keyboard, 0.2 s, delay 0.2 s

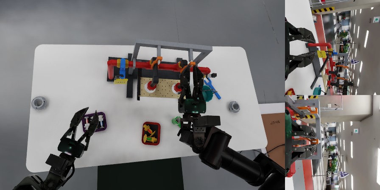R 268 546 255, 2 -13 99, 100 5 -1, 17. L -85 669 107, 37 11 92, 93 0 -37, 29. Camera 850, 16 95 25, 99 -16 0

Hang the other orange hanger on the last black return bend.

R> w5 x17
